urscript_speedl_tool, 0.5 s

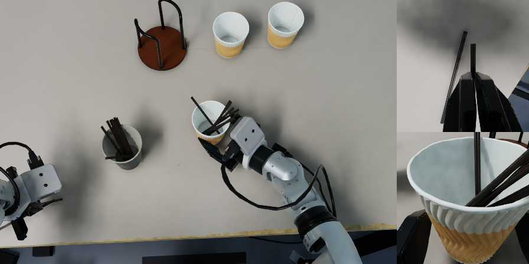R 29 900 314, -75 26 61, 63 0 78, 62. L -289 893 162, 19 98 9, 47 -1 -88, 3. Camera 939, 0 95 32, 100 0 0

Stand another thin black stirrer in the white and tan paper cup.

speedl(in_tool([0.000, 0.000, 0.000, 0.00, 0.00, 0.00]), a=5) # right
rq_move(70) # right
speedl(in_tool([0.178, -0.065, -0.116, 0.29, 0.44, 0.05]), a=5) # left
rq_move(255) # left
